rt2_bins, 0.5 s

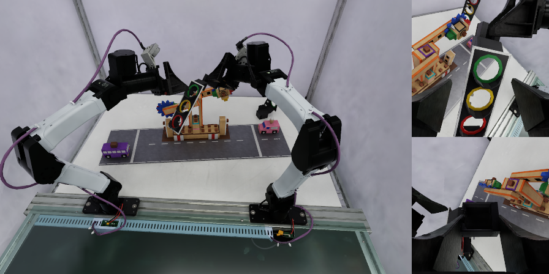R 329 -59 362, 61 75 -24, 44 -58 -69, 48. L 258 58 372, 62 -77 -15, -66 -62 43, 87. Camera -459 -83 819, 72 5 -69, 6 -100 -1

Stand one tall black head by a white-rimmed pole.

0 142 128 119 127 151 119 244 133 120 120 134 114 125 0
